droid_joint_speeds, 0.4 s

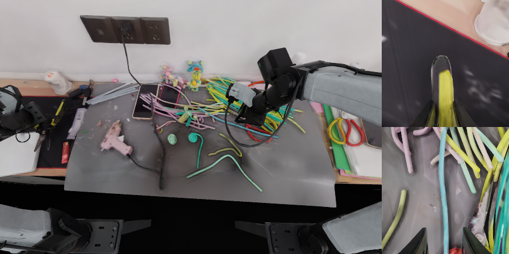R joints 17 103 71 -42 -19 -48, 350 -150 71, 15 38 -91, 92 -38 -1, 31. L joints 36 102 48 12 4 1, 368 565 50, 64 38 -67, 54 -84 4, 16. Camera 59 4 557, 46 1 -89, 2 -100 -1

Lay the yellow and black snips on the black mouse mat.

[0.00, 0.00, 0.00, 0.00, 0.00, 0.00, 0.70, 0.00, 0.00, -0.01, 0.00, 0.00, 0.00, 1.00]
